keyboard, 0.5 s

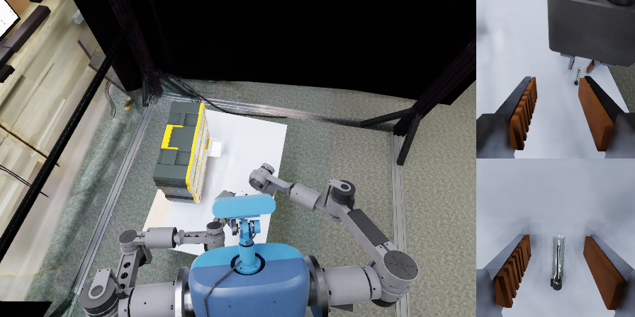R 96 1266 452, -3 100 3, 76 5 -64, 36. L 2 1112 384, 32 69 65, 89 1 -45, 28. Camera 1284, -1 89 45, 100 1 0

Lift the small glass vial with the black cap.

R> a1 f4 x1 L> x1
